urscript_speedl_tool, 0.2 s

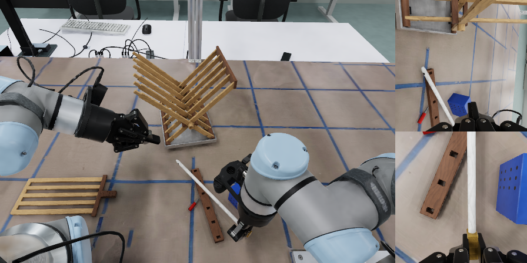R 125 588 243, -1 100 6, 75 -3 66, 13. L -98 443 402, 82 54 17, 53 -84 11, 0. Camera 630, 1 72 70, 100 -1 0

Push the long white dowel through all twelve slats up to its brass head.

speedl(in_tool([0.065, -0.084, -0.101, 0.04, -0.06, 0.72]), a=5) # right
rq_move(255) # right
speedl(in_tool([0.000, 0.000, 0.000, 0.00, 0.00, 0.00]), a=5) # left
rq_move(255) # left
